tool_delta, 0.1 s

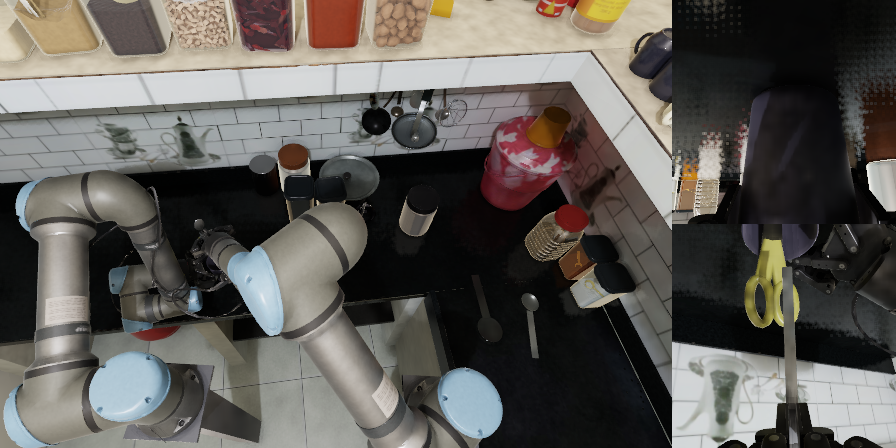R -357 910 554, -58 53 62, -74 -3 -67, 8. L -365 1128 560, 78 48 40, -46 0 89, 73. Camera 1199, 2 84 55, 100 -3 0

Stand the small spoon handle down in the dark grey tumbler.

R514500509500500500492 L500500500500500500460
